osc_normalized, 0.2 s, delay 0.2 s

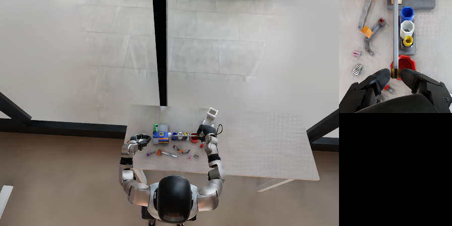R 390 -141 97, -4 49 -87, 100 6 -1, 15, tips -11 73 126, -11 96 124, -47 42 59. L 341 163 125, 39 -86 -32, 61 50 -61, 28, tips 7 66 124, 8 102 131, 45 42 56. Camera -99 14 1254, 48 3 -88, 6 -100 1

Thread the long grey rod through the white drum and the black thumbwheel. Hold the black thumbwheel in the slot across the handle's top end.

[-0.005, -0.002, -0.009, -0.001, 0.007, -0.001, 0.99, 0.000, 0.000, 0.000, 0.000, 0.000, 0.000, 0.000, 0.000, 0.000, 0.062, -0.031, 0.018, -0.172, 0.058, 0.073, 0.70, 0.000, 0.000, 0.000, 0.000, 0.000, 0.000, 0.000, 0.000, 0.000]
